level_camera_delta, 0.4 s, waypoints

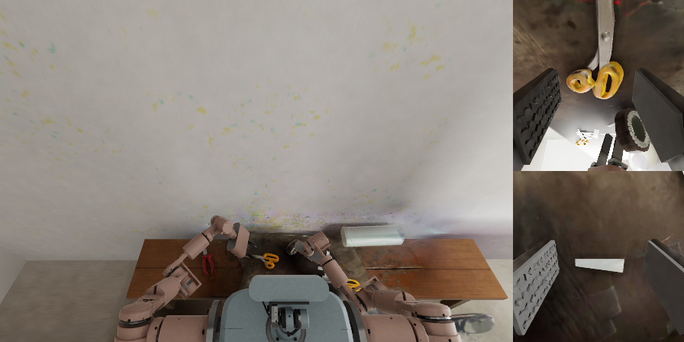R 262 1371 579, 20 93 29, 82 0 -57, 60. L -57 1317 581, 49 87 -8, 15 0 99, 51. Camera 1408, -2 75 66, 100 3 0

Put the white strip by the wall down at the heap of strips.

R500509496499499499499 L500500500500499500501
